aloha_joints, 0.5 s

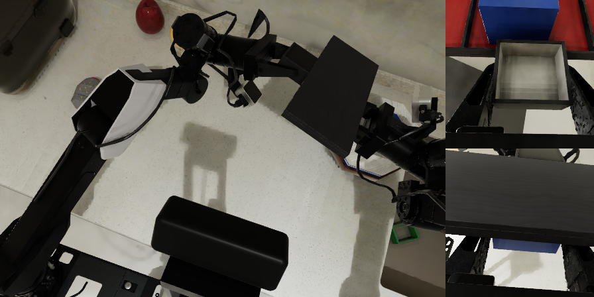R joints 9 112 -54 -81 67 30, 426 -122 280, 26 96 7, 87 -20 -45, 58. L joints -25 141 -111 -73 -68 130, 472 -32 303, -6 -95 29, 86 -20 -47, 58. Camera 156 0 781, 27 8 -96, 32 -95 1
[-0.433, 2.463, -1.941, -1.266, -1.191, 2.262, 0.58, 0.151, 1.946, -0.935, -1.409, 1.169, 0.519, 0.57]

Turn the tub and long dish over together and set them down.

[-0.402, 2.359, -1.763, -1.119, -1.208, 2.130, 0.44, 0.225, 1.925, -0.820, -1.446, 1.030, 0.792, 0.43]
